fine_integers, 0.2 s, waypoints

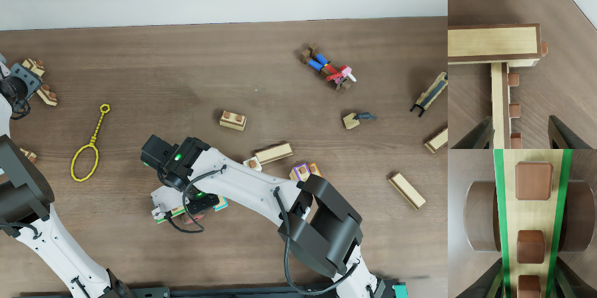R 229 78 59, 0 -2 -100, 92 39 -1, 31. L 527 494 78, 63 4 -77, 56 -71 42, 38. Camera 29 31 896, 35 -1 -94, -3 -100 0
22894,7835,5944,17336,26038,-298,3098,52684,49437,7801,25535,10650,9338,3811

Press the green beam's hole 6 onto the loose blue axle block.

22990,7737,6247,17450,25940,-148,0,52501,50531,6687,25663,11161,9239,3768
